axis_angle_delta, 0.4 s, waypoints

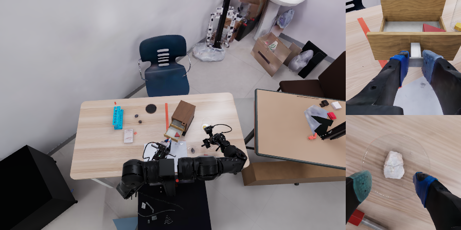R 267 -278 41, 29 12 -95, 39 -92 0, 44. L 259 -7 137, 84 -50 -21, -51 -86 0, 12. Camera -188 -4 1346, 46 -3 -89, -7 -100 -1

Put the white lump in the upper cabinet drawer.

right position: 0.1 0.1 -2.7; rotation: 0.05 0.16 0.99 2.5; gripper: 0.0
left position: 0.0 0.0 0.0; gripper: 0.0
